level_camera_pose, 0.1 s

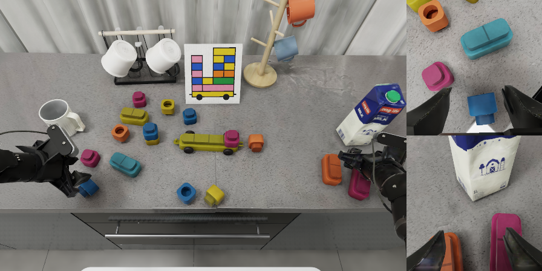R 436 602 329, 22 66 72, 94 6 -35, 63. L -302 583 280, 32 85 42, 68 10 -72, 48. Camera 697, 1 84 55, 100 -1 0
R609651332522566572594506465063 L425646320532585542568510428048

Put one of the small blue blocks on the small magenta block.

R614650332526566571591508459064 L418650315524588540576509435047
